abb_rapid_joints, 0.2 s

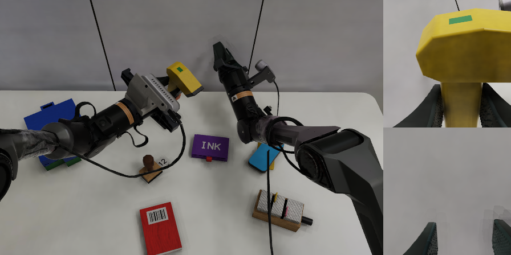R joints 22 151 -102 4 -63 51, 630 -73 163, 92 28 29, 39 -47 -79, 40. L joints -18 115 -59 35 -48 -3, 477 50 196, 71 -69 -16, -70 -65 -30, 26. Camera -2 20 688, 59 -1 -80, -2 -100 0
T_ROB_R: MoveAbsJ [22.3,151.2,-102.3,4.3,-63.2,51.4], vmax, fine, tool0;
T_ROB_R: g_MoveTo 40.1;
T_ROB_L: MoveAbsJ [-17.5,114.7,-59.4,35.3,-47.6,-2.9], vmax, fine, tool0;
T_ROB_L: g_MoveTo 25.9;

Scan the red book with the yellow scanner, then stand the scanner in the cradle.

T_ROB_R: g_MoveTo 41.0;
T_ROB_L: MoveAbsJ [-13.7,120.4,-68.7,46.5,-44.7,-14.5], vmax, fine, tool0;
T_ROB_L: g_MoveTo 0.0;
